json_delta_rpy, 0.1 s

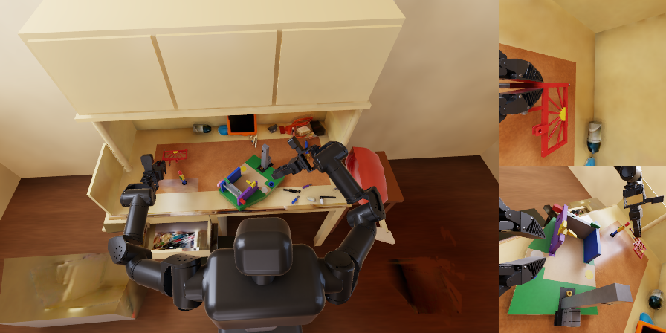R 513 -106 150, 2 77 -64, 79 -40 -46, 29. L 671 481 69, 87 -1 -50, 0 -100 2, 9. Camera -165 36 1249, 55 -2 -83, -5 -100 -1

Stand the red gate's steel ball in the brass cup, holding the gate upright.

{"right": {"position": {"x": 1.0, "y": 5.3, "z": 5.1}, "rotation": {"roll": 1.8, "pitch": 1.1, "yaw": -0.7}, "grip": 0.30}, "left": {"grip": 0.00}}
